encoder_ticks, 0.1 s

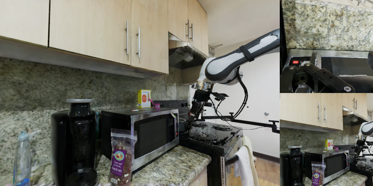R joints -7 -28 -28 -139 -5 130 -18, 399 -268 248, 29 -2 -96, 20 98 4, 88. Camera 365 438 373, 47 -88 5, -88 -48 -1
1963,1734,1733,463,1993,3525,1839,88

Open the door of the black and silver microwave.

1969,1795,1714,510,2006,3552,1838,88
